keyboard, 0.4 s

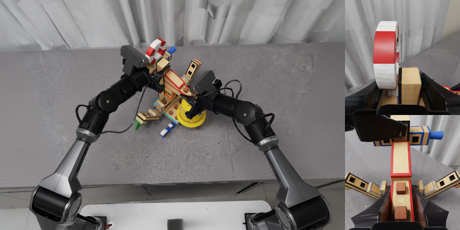R 34 679 396, -66 47 58, 66 0 76, 31. L -49 615 467, 63 26 73, 75 4 -66, 48. Camera 888, -2 91 42, 100 2 0

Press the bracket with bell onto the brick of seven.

R> d2 f3 s2 q1 l1 x31 L> a11 r2 w8 i1 q2 x45
